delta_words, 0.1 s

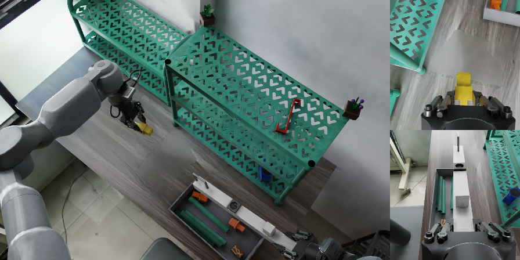R 237 1044 156, -44 81 38, 64 -2 77, 34. L -193 1184 575, 30 94 -14, -44 0 -90, 32. Camera 1320, 0 90 43, 100 0 0

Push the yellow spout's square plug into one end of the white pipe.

R left 23 down 5 away 13 tipaway 2 tipleft 2 close 34 L right 8 up 20 near 12 cw 2 tipright 1 close 32
